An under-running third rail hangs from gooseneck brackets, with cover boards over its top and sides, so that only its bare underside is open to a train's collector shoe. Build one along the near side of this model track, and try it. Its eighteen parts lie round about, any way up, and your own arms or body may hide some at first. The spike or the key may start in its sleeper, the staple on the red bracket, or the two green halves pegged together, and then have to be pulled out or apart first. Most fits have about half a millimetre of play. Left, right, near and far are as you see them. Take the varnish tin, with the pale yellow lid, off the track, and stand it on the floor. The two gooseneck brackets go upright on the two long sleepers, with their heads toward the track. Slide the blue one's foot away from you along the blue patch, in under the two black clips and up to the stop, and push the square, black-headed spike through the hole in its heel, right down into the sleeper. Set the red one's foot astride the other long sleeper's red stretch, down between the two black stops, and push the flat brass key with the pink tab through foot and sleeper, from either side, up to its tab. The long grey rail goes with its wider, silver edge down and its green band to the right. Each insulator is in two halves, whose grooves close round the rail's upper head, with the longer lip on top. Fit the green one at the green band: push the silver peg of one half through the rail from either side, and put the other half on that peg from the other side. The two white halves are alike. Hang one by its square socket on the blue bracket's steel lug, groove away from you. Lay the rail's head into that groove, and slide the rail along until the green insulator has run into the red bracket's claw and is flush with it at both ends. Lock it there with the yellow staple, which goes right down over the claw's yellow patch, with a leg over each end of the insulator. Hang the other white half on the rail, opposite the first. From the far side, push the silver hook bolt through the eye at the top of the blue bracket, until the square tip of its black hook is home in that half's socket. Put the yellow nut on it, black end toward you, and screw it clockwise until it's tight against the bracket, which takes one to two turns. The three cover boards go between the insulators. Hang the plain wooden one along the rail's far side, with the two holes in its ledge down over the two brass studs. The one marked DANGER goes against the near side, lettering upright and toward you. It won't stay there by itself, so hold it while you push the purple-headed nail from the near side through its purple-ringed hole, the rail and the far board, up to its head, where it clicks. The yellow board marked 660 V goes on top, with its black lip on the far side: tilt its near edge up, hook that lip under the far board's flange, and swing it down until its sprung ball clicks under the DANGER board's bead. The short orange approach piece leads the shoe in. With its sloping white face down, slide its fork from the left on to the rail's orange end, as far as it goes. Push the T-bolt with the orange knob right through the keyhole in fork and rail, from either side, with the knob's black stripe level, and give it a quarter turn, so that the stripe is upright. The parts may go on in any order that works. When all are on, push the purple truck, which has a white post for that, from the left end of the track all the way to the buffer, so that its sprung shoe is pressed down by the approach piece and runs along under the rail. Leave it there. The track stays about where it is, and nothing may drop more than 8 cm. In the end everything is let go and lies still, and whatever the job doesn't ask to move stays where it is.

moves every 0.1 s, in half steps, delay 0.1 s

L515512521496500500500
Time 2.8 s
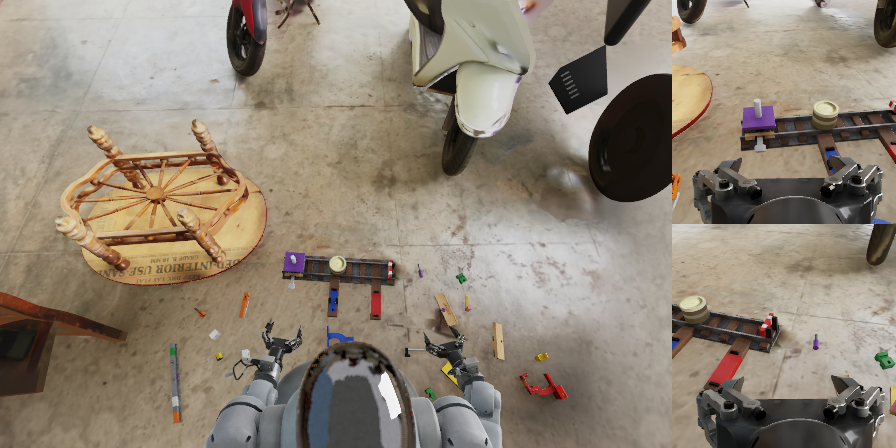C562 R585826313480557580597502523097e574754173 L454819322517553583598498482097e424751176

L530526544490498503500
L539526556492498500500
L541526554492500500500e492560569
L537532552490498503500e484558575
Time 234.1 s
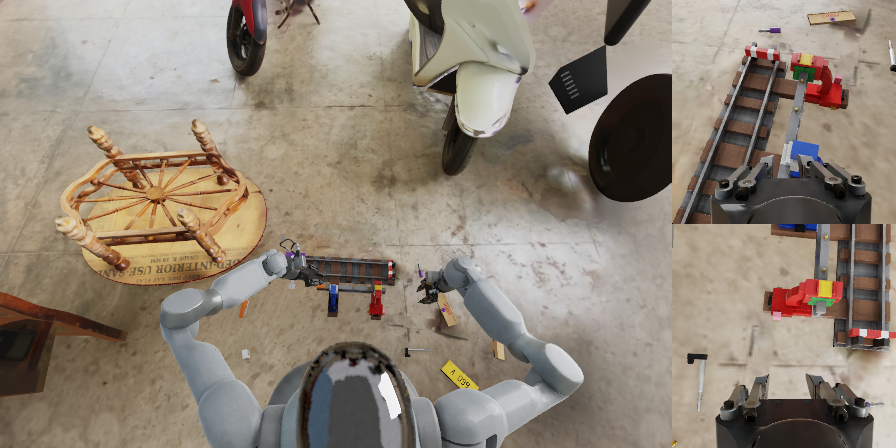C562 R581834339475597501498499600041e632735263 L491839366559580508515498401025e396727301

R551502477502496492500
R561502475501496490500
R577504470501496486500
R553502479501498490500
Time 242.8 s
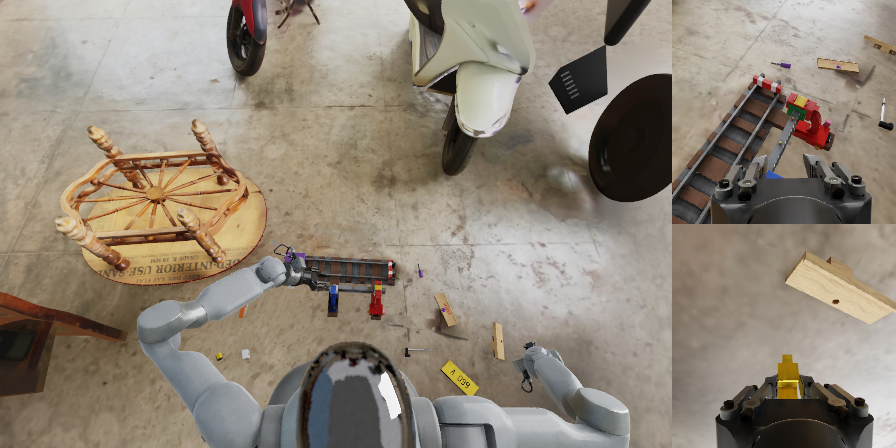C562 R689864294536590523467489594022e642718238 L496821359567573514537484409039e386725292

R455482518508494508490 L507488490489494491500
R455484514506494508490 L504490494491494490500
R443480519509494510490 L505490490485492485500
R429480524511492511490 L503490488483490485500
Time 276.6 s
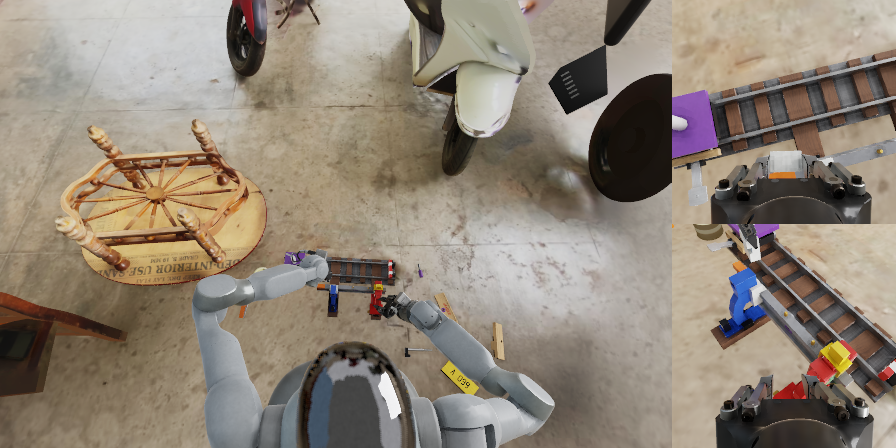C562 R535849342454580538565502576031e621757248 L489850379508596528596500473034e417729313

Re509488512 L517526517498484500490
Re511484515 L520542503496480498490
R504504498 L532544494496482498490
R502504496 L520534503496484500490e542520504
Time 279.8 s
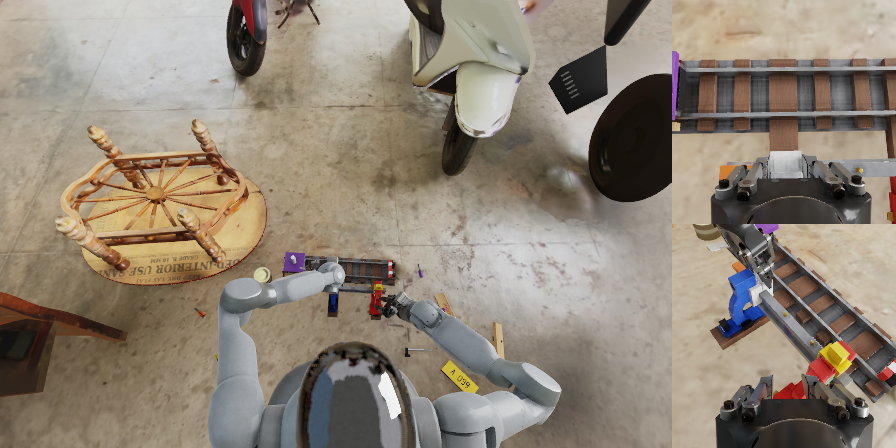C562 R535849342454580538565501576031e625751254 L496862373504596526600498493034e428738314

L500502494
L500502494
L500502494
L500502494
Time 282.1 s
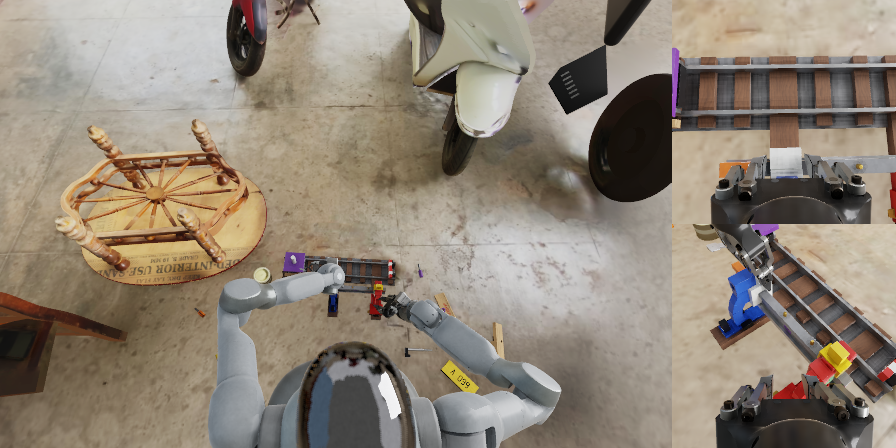C562 R535849342454580538565502576031e625750253 L495863372504596526600498493042e427738314

L500498504
L500498504
L500498504
L500498504
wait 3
R521510481500492498509 L500484498
R542520462500484498509 L500468494
R564530453500482496506 L504458492
R546522470498490496500 L506472496
R542520470498488496500 L506472494
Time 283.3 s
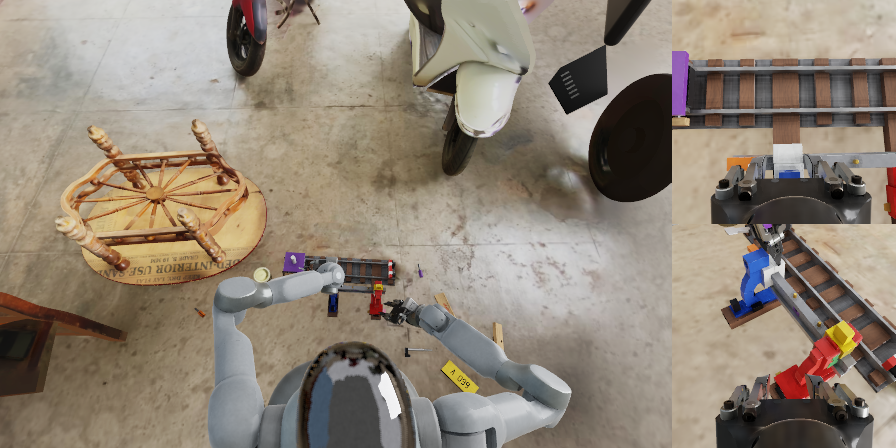C562 R543853334451581533557501582039e629745252 L495857371504596527600498493042e424735314

R544520464500482498500 L500466492
R564528455500482496500 L504458494e476492495
R543518472500490496500 L506474496e486500495
R540520470498488496500 L506490496
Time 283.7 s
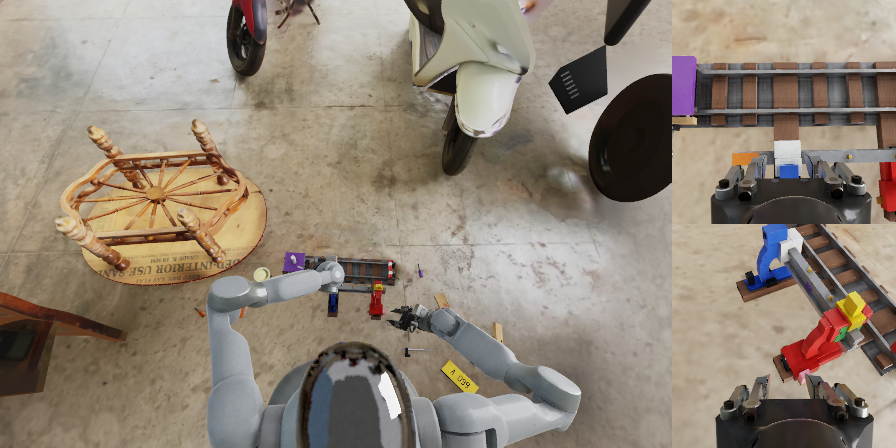C562 R552857327449581527548500588039e632741250 L495850370504596527600498493042e422734314

R544520462498482498500 L502500496
R566528456498482496500
R543518474500490496500
R541518472500490496500
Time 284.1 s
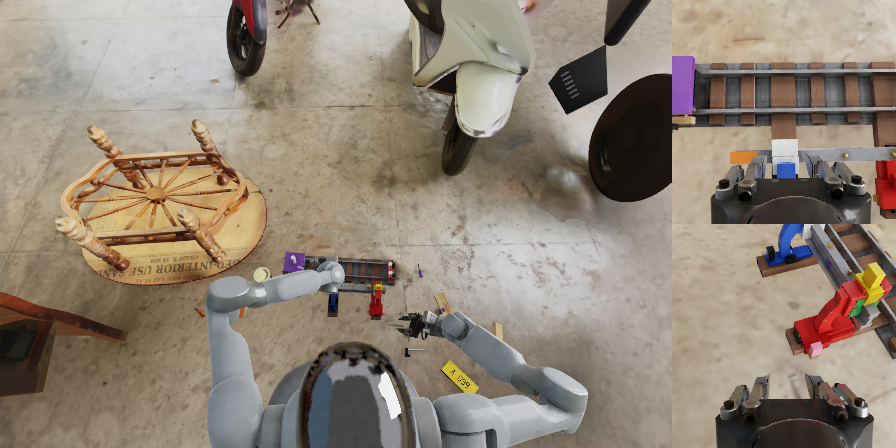C562 R560861320447582521537501593039e634738249 L495851370504596526600498493042e421734313

R544520462500482498500
R561528451498480496500
R543518472498490498500
R539518472500490498500
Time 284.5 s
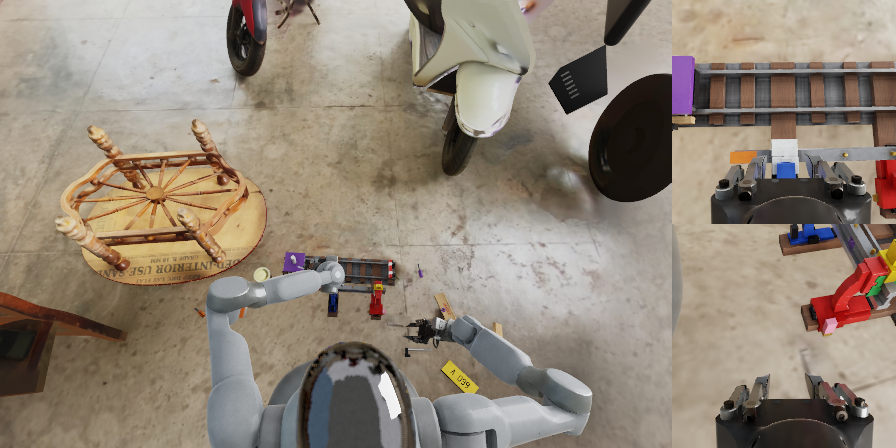C562 R568864313446583514527501596039e635736249 L495851369504596527600498493042e421734313

R546522462500484498500
R558528453498482496500
R541518472498488496500
R531514476498492498500
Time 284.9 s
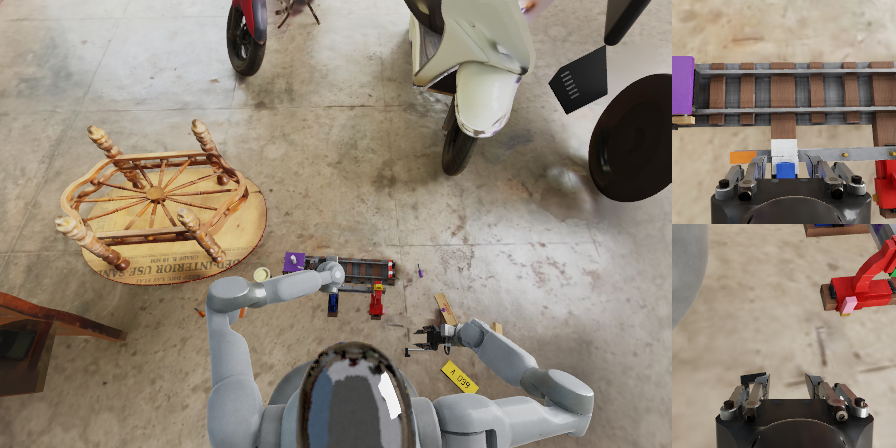C562 R577868306445583508516501599039e635735248 L495851369504596527600498493042e421734313

R527510479500490500500
R531514478500492498500
R525512481500494498500e499504490
R519508483500494498500
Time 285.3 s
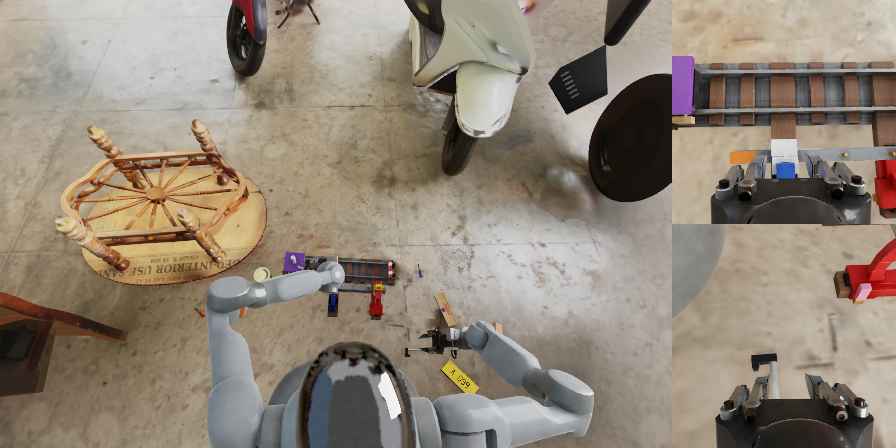C562 R581871301445584504510501600039e635735248 L495851369504596527600498493042e421734313

R514504493
R510502497500496500500
R512504491
R512504493500496500500
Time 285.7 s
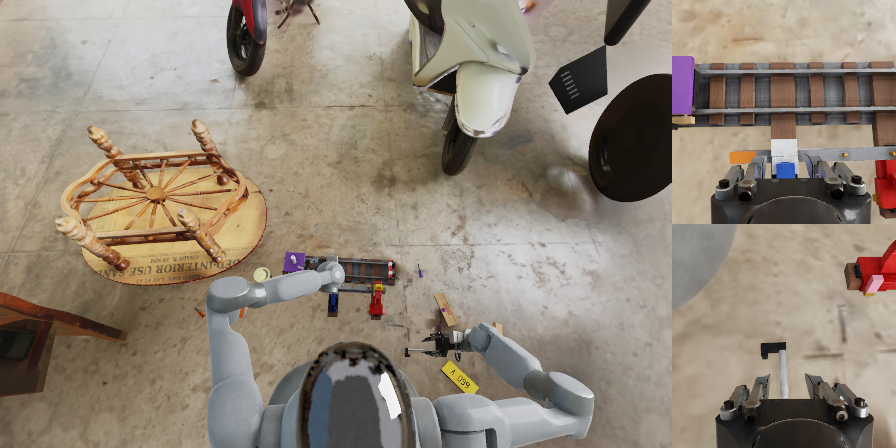C562 R584872300445584503507501600039e635736247 L495851369504596527600498493042e421734313

R512506491500494500500
R510504493
R502502498
hold
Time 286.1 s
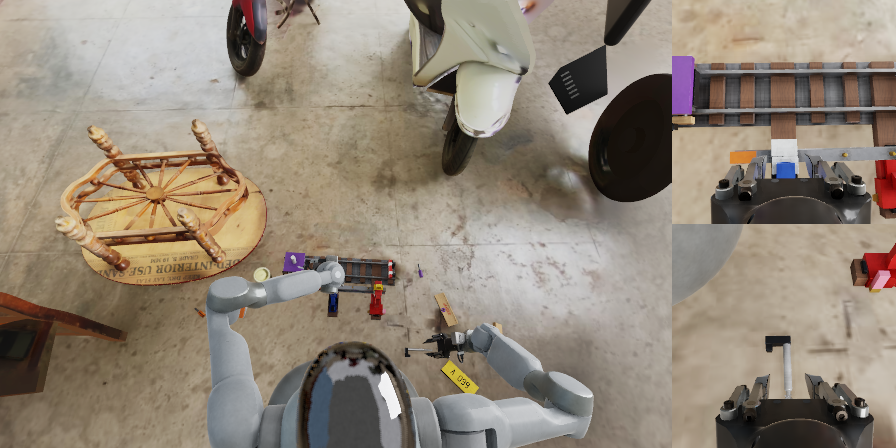C562 R585872298445584501505501600039e635736247 L495851369504596527600498493042e421734313

hold
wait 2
R480514503500500500487
R464528504500500500487
R456530504500500500490
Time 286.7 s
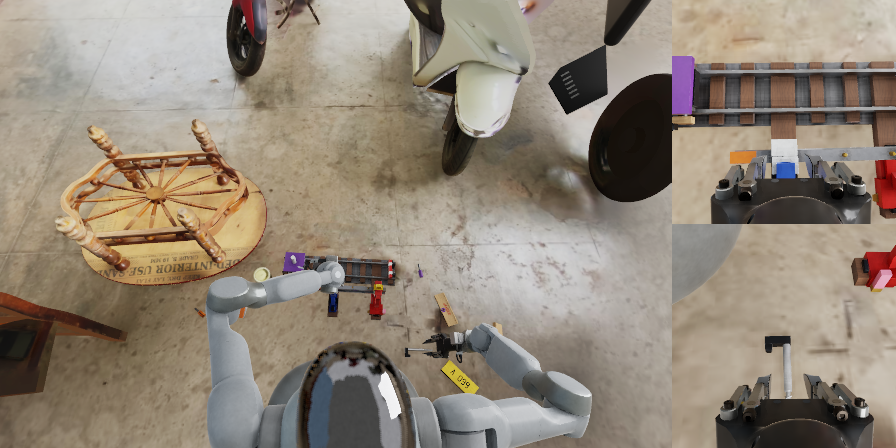C562 R582875299445584501505501600029e634738248 L495851369504596527600498493042e421734313

R466524504
R478520503
R486518503
R490516503
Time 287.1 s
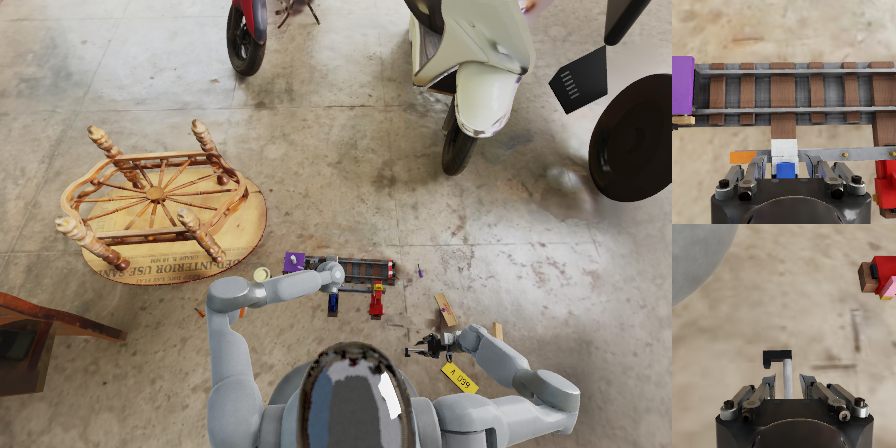C562 R577879299446584501504501600027e631742249 L495851369504596527600498493042e421734313

R492514502
R492514502
R492514502
R492510502
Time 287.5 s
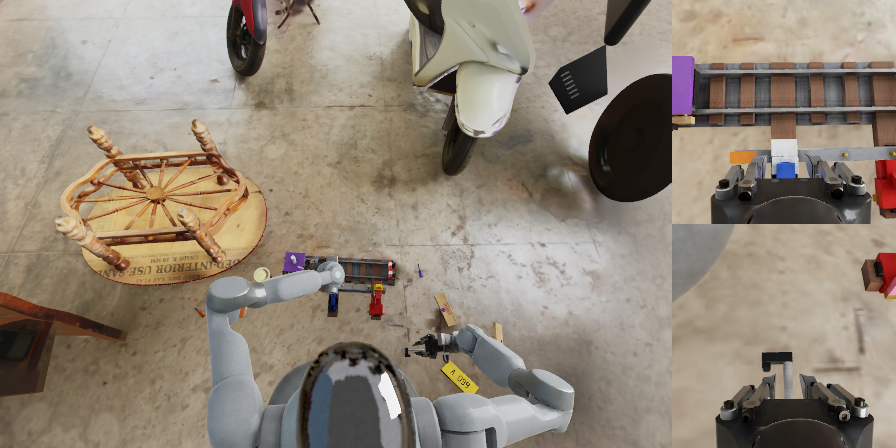C562 R575882299446584501505501600027e630745250 L495851369504596527600498493042e421734313

R494508500
R498506502
R500504500500500500474
R500502500500500500474
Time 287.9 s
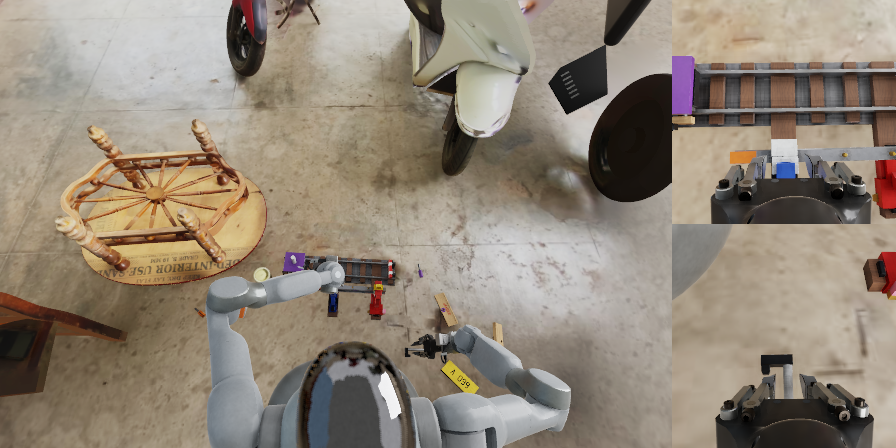C562 R574883299446584501505501600017e629746250 L495851369504596527600498493042e421734313

R500500502500500500484
R500500502500500500491
R500500502502500500491
R500500502502500500491
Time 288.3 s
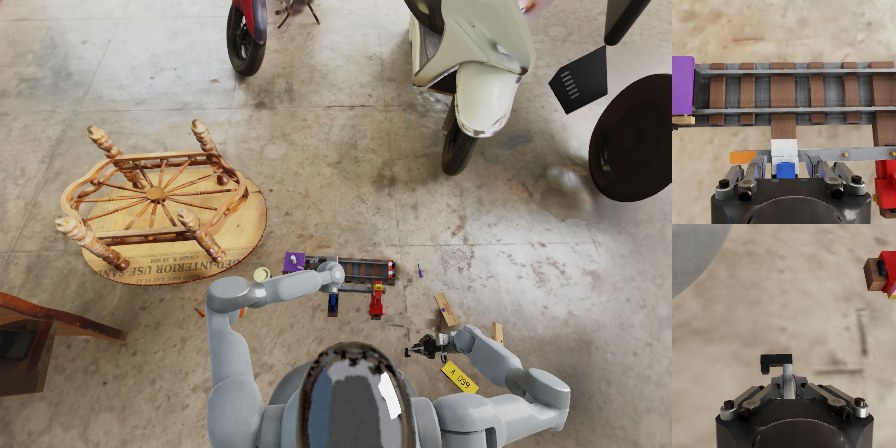C562 R574883299446584502504501600010e629746250 L495851369504596527600498493042e421734313

hold
hold
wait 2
R496470502500498498491 L502494492504506492500
R492442504502496498491 L505490482507514484500
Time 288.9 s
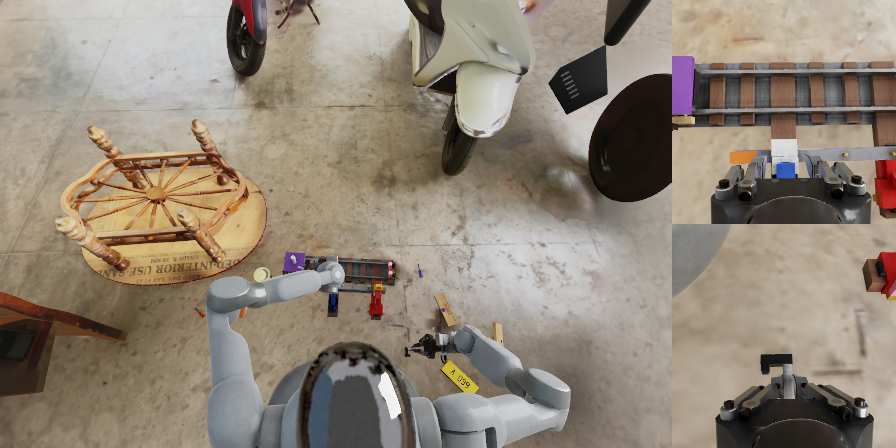C562 R574882299446584502504501600010e630744250 L496850369507596528599496491042e418733312

R488426507504494500491 L503490476505516482500
R471438518512486497491 L510488467505522480500
R451450527520478495491 L510486465507526476500
R455468520514484497491 L503492474503516484500
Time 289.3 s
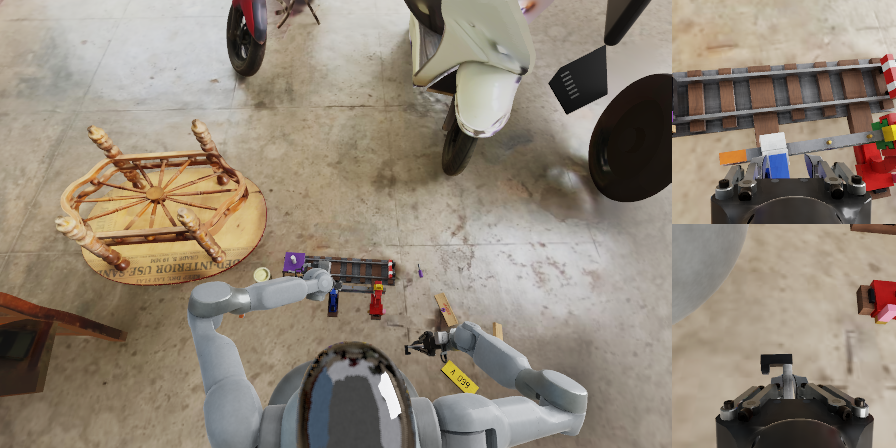C562 R570871302449586504494492600010e634738249 L498847364526592530595481475042e408731308

R457474516512482497491 L503492476503516484500
R453476523518476493491 L516486469507526478500
R435468529522472495491 L500492464505528478500
R431468526522470495491 L506492462503528476500
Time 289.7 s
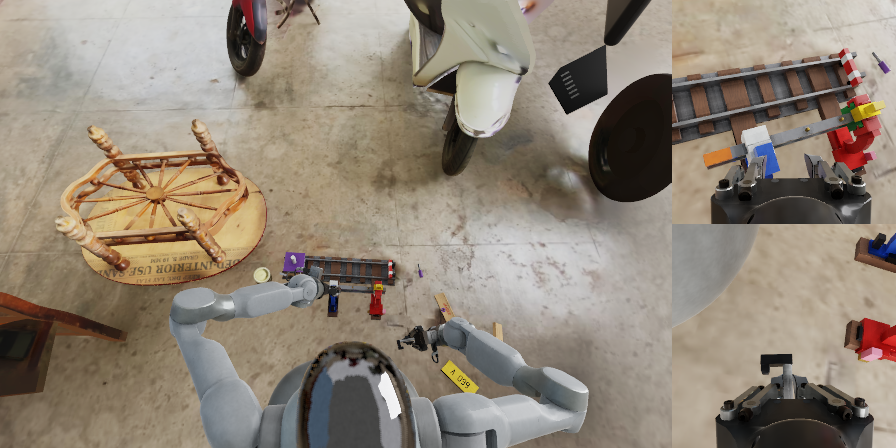C562 R562867307452588506478481596010e634738250 L500844359544585528586469459042e399729303

R435470525522472495491e490516505 L504492466501530478500e471496476
R435470527522472495491e488518505 L502496468499532480500
R435468527520472495491 L503498474495530482500
R435468529522472495491 L499498474493530484500
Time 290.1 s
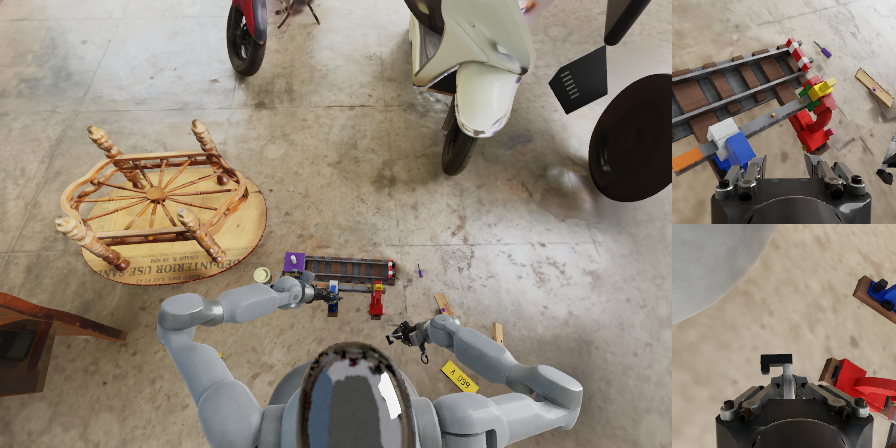C562 R551862313456589511457469585010e632740252 L503842350562577514568456441042e395728300

R437470527522472495491 L499498478493532486500
R437472521520472495491 L501500478491534488500
R437470525522472495491 L503498478487534489500
R437472525522472495491 L499500480487532489500
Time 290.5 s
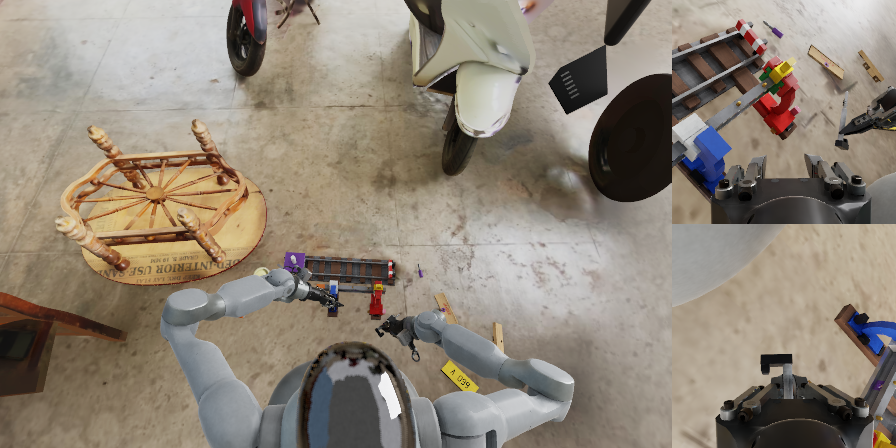C562 R541857319457589517440458568010e629743257 L505841342571569491545444431042e399727304

R437472523520472493491 L497500482487532491500
R437470523520472493491 L499502482488532493500
R437470523520474495491 L501500488488530493500
R447476519516478495491e481520515 L499502488490524495500
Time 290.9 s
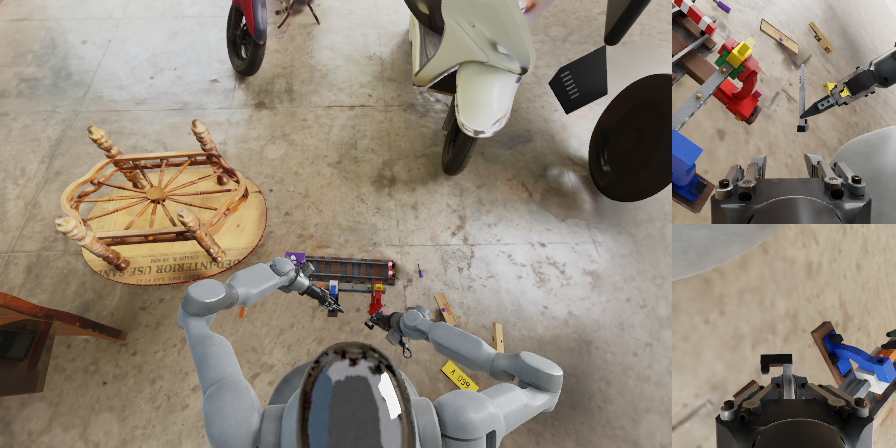C562 R530852326459588522426453548010e626746261 L506839336571561466523434429042e409728310

R457482512512482495491e483520511 L496504494492518496500
R472488509506490500491 L496504496496510500500
R480490507506492500491 L496504504
R483488511508492498491
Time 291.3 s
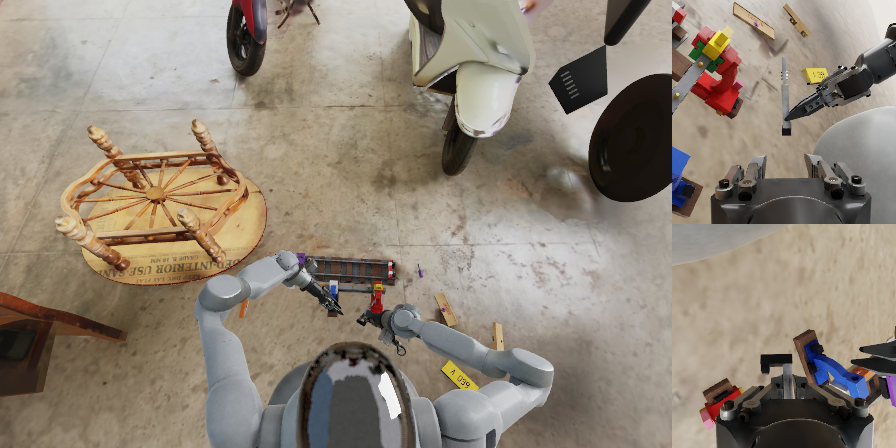C562 R525849328459588524421452538010e623749264 L506840334569559458517431429042e416730313

R478488509506492498491
R480490507504492500491
R484492505504494500491
R486494505504494498491
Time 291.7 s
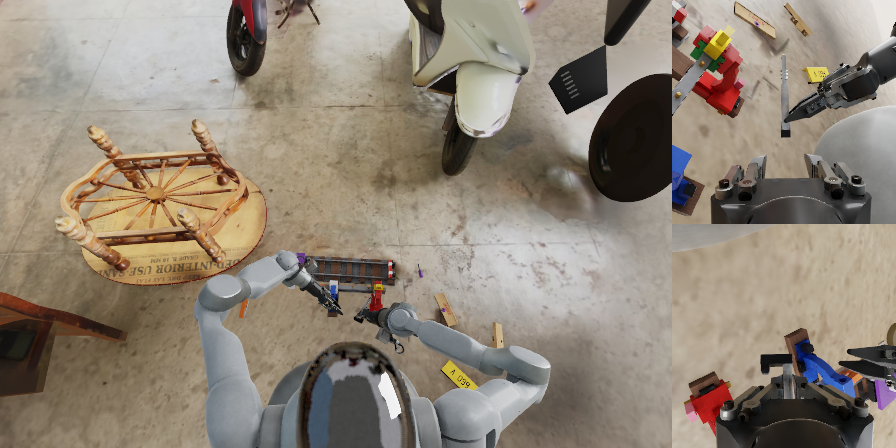C562 R522848330458587526419451532010e622749266 L506840334569560458517431429042e416730313

R484494505504494498491
R484492507504494498491
R490494503
R494496500
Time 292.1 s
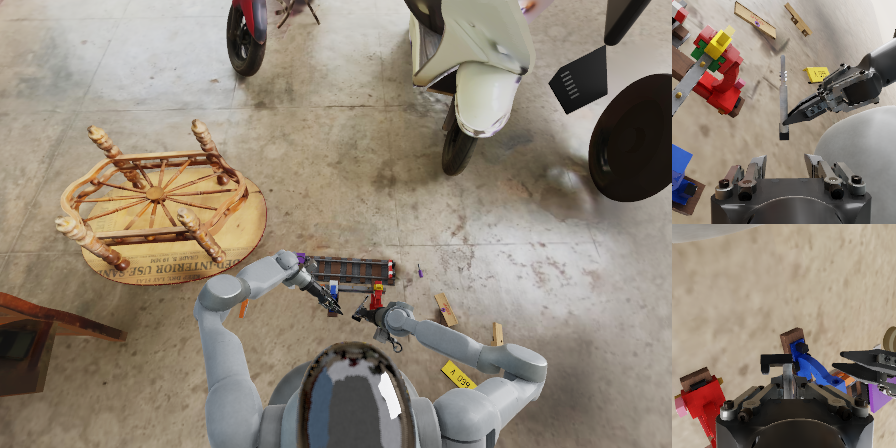C562 R520847331459587526417452528010e621750267 L506840334569560459517431429042e416730313

hold
hold
hold
L524512495500500498483
L542522490498500498483
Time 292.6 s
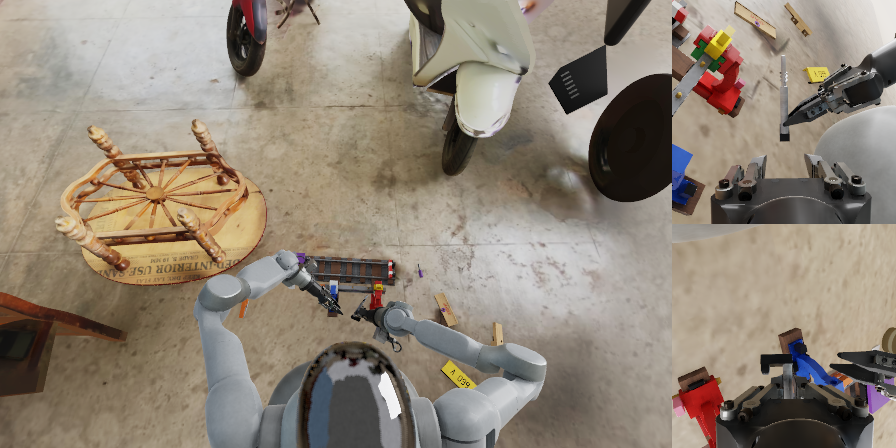C562 R519847331459587526417452528010e621750267 L507841335569560459517432429038e417731313

L547522483498500498488
L534518492
L524516495
L520514491
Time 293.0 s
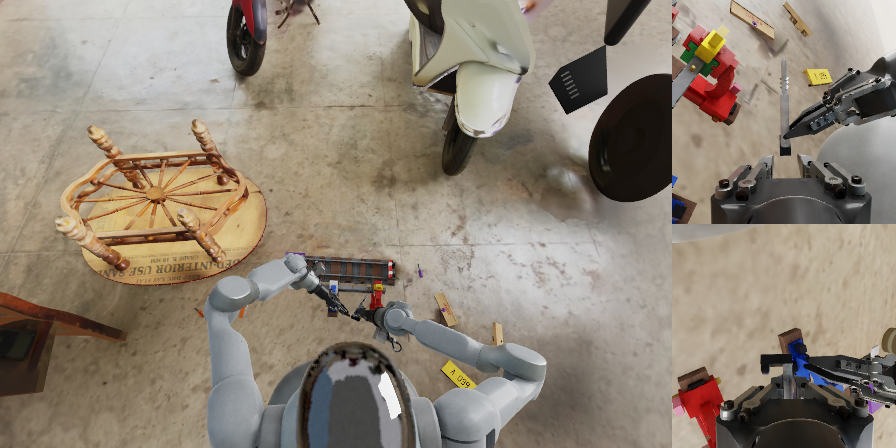C562 R519847331459587526417452528010e621750267 L514845332569559458516431429026e422734313

L518512491
L514510493
L514508493
L514508495
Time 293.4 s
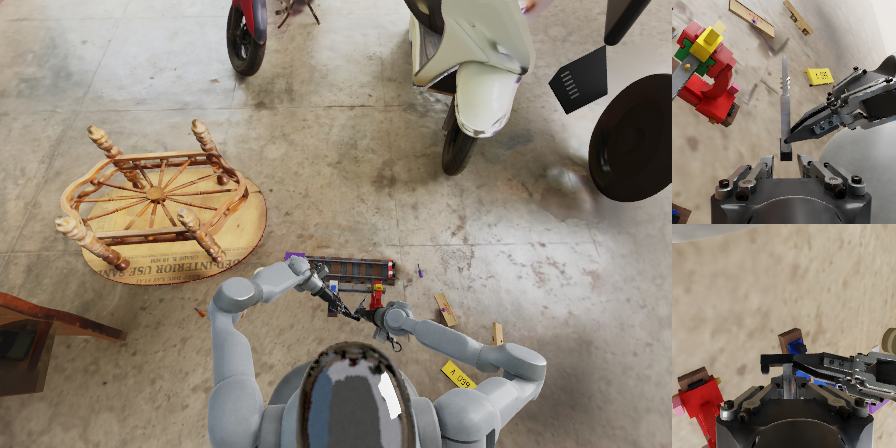C562 R519847331459587526417452528010e621750267 L517847331569559458516431429026e424736313

L512506495
L510506495
L508506498
L508502498500500500474
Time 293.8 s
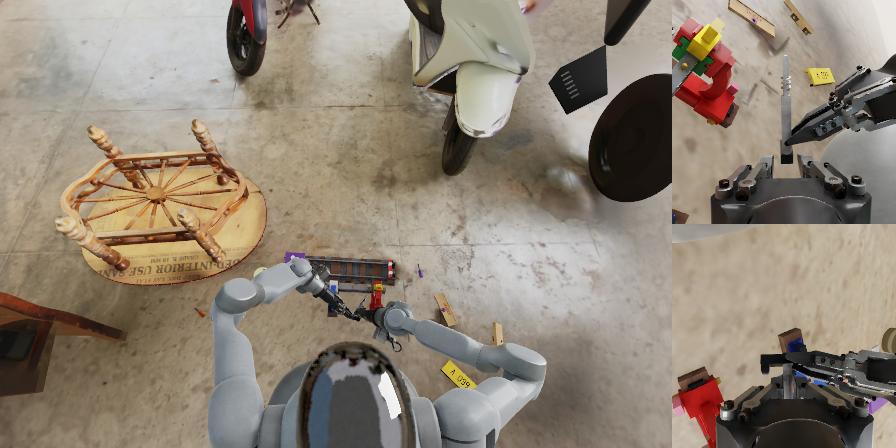C562 R519847331459587526417452528010e621750267 L518848330569559458516431429026e425737313

L504500500500500500474
L502500500500500498485
L502500500500500500487
L502500500500498500487
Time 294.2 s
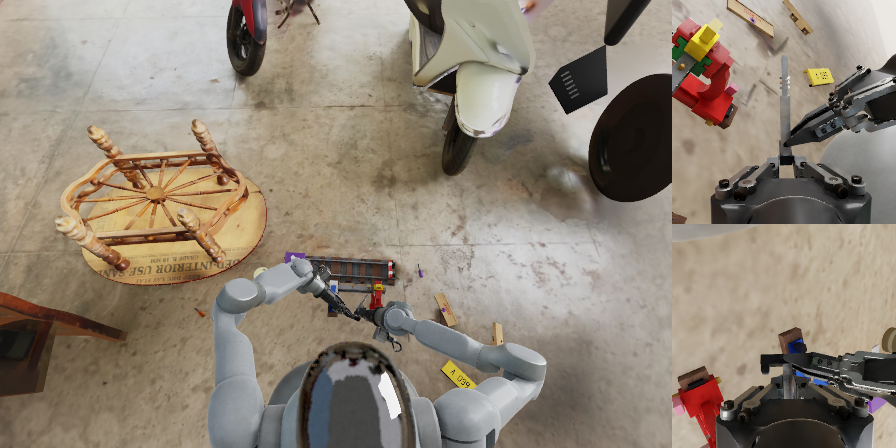C562 R519847331459587526417452528010e621750267 L519848330569559458516431430014e425737313

L502500500500498500487
hold
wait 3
R500500500500500502514
R500500500500500502511
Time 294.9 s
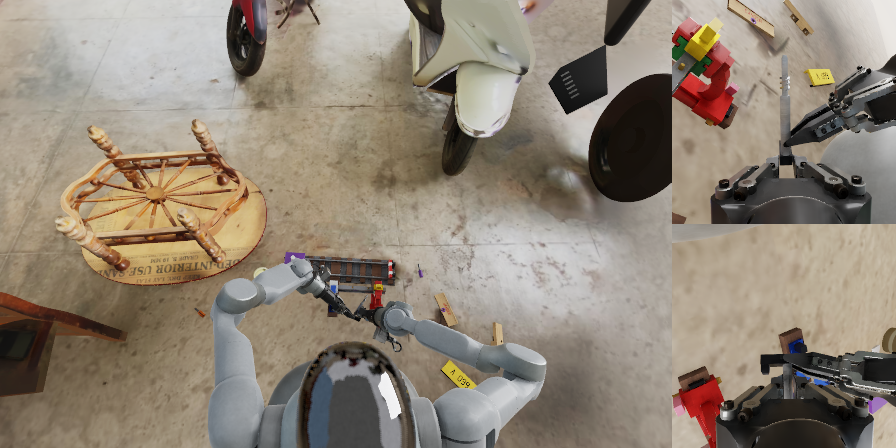C562 R519847331458587526417452527011e621750267 L519848330569559458516431430014e425737313

R500500500500500500509
hold
hold
hold
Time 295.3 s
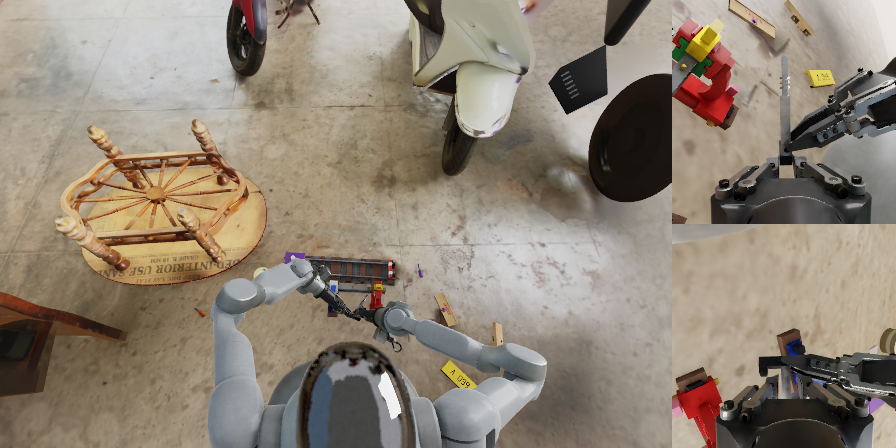C562 R519846331458587526417452527020e622749267 L519848330569559458516431430014e425737313

hold
R510484495
R517466489
R525456487
R525456489
R518474495
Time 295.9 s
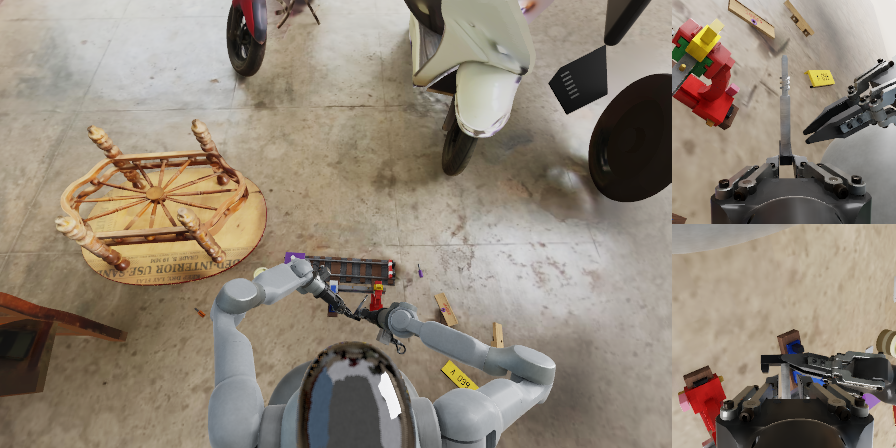C562 R522839328458587526417452527020e625746265 L519848330569559458516431430014e425737313

R508490502
R504498502
hold
R504500504
R504500504
R502500502
hold
R504500502
R504500502
R504500502
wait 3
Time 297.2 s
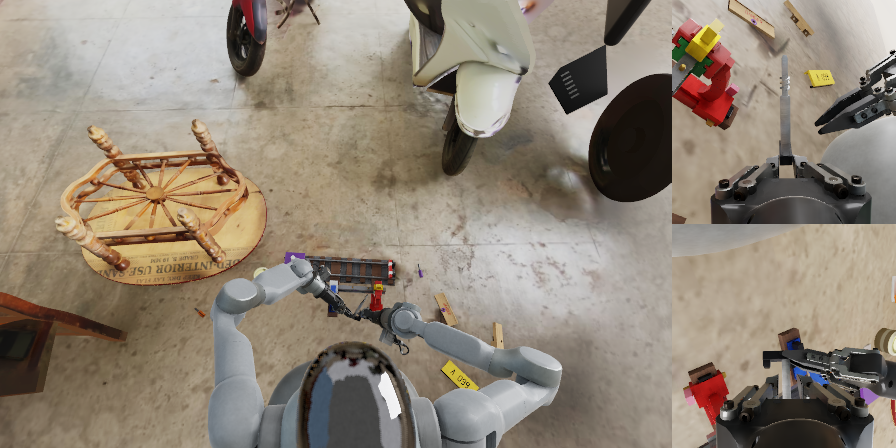C562 R523838328458587526417452527020e627744264 L519848330569559458516431430014e425737313

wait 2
R505472512492502508500
R507444522485504517500
R516436535489506517500
R522448537485512517500
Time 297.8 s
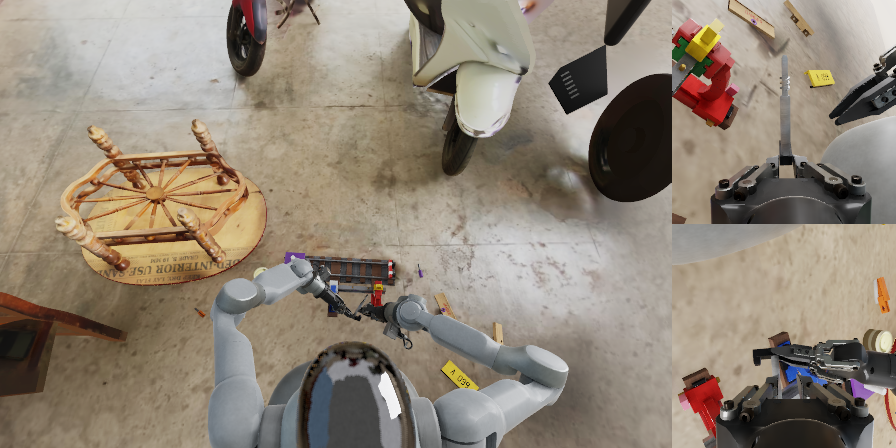C562 R523829330450584520422446533020e629740264 L519848330569559458516431430014e425737313

R528454539477518519500
R535466550477524515500
R535478550477526511500
R530490542477526511500
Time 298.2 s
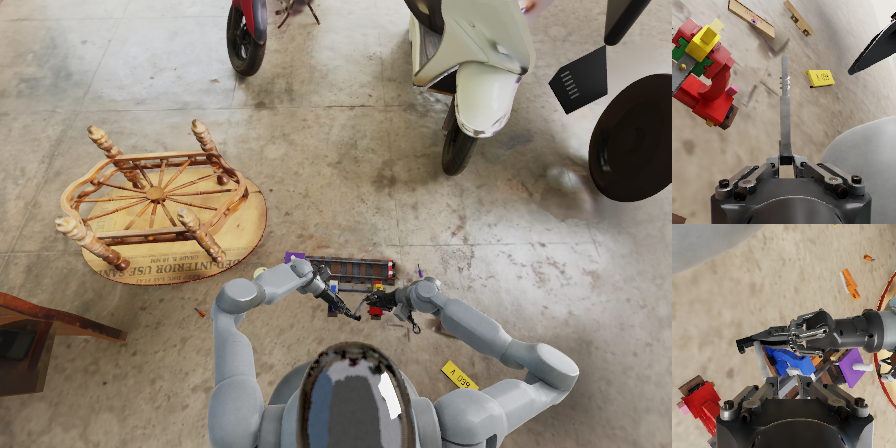C562 R528822337442581513436446555020e630737265 L519848330569559458516431430014e425737313

R528496545477526511500
R530506540476528509500e488518507
R530508542476528507500e486520507
R526514539476530507500
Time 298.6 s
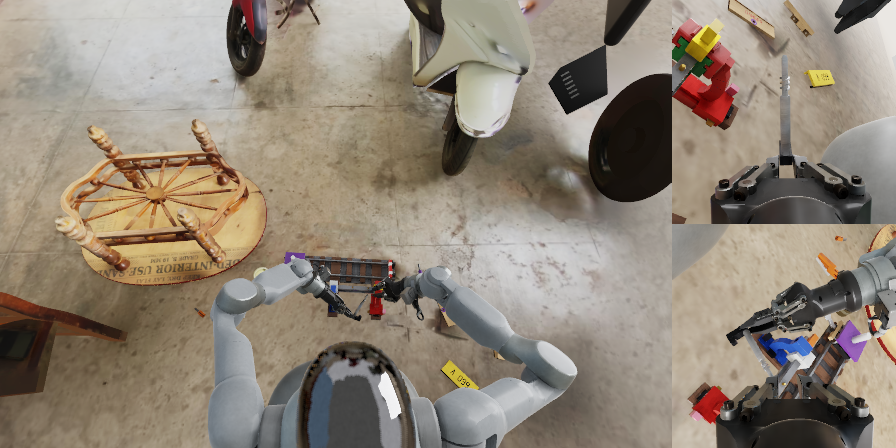C562 R533821343439578510453453575020e629739266 L519848330569559458516431430014e425737313

R526516543476530505500
R526520537476528505500 L495486516512512501490
R526520539476530505500 L492472532526522505490
R526524535476530503500 L494466546530526504490
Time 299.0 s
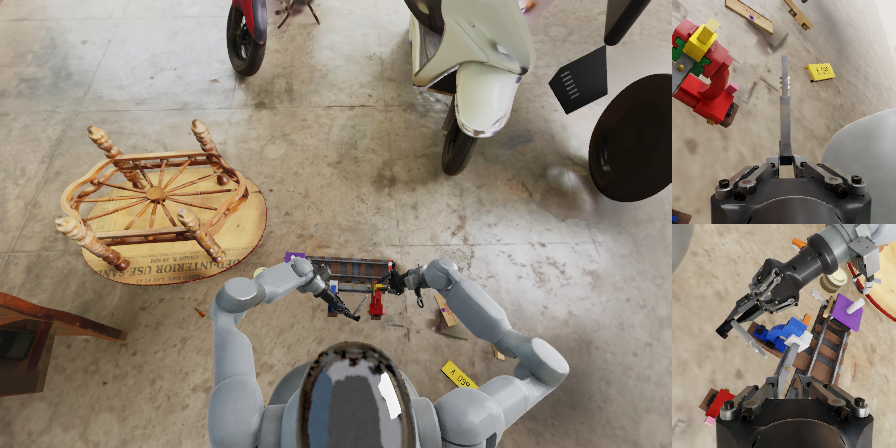C562 R538824350438578510473466590020e626742269 L518846332565564459512438423014e425734315

R524522537476530503500 L494472540528528503490
R520526535476530505500 L490484539526530505490
R520528535476530505500 L492484540526530505490e519478513
R518536529476530501500 L490488543526528503490e519482511
